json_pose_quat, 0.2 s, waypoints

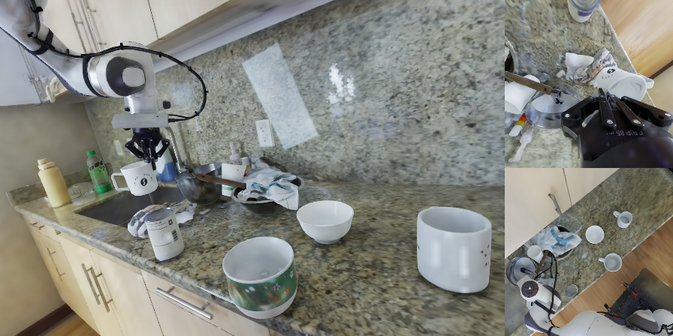R 617 277 372, 5 23 -97, -59 79 16, 6. Camera 89 -351 499, 86 45 -25, 42 -89 -18
{"arm": {"position": [0.617, 0.277, 0.372], "rotation": [0.059, -0.308, 0.944, 0.103], "gripper": 0.006}}

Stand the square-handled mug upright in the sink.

{"arm": {"position": [0.630, 0.315, 0.358], "rotation": [0.068, -0.251, 0.961, 0.092], "gripper": 0.000}}
